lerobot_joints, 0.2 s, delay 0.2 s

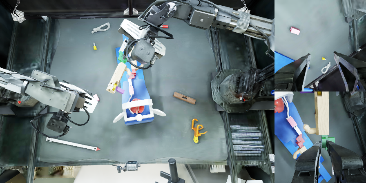R joints -19 3 -3 30 64 -96, 55 8 276, -28 55 -79, 38 82 43, 8. L joints -19 0 12 12 101 96, -37 198 195, 32 28 -91, 37 84 39, 44. Camera -198 -18 812, 25 -1 -97, -2 -100 1
{"right_j1.pos": -18.7, "right_j2.pos": 2.8, "right_j3.pos": -3.5, "right_j4.pos": 29.6, "right_j5.pos": 63.7, "right_j6.pos": -96.1, "right_grip.pos": 13, "left_j1.pos": -18.9, "left_j2.pos": -0.3, "left_j3.pos": 11.8, "left_j4.pos": 11.8, "left_j5.pos": 100.5, "left_j6.pos": 95.8, "left_grip.pos": 73}

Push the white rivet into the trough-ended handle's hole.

{"right_j1.pos": -18.2, "right_j2.pos": -0.9, "right_j3.pos": -1.3, "right_j4.pos": 33.8, "right_j5.pos": 68.4, "right_j6.pos": -98.3, "right_grip.pos": 0, "left_j1.pos": -13.7, "left_j2.pos": -2.0, "left_j3.pos": 15.0, "left_j4.pos": 6.2, "left_j5.pos": 96.8, "left_j6.pos": 97.6, "left_grip.pos": 74}
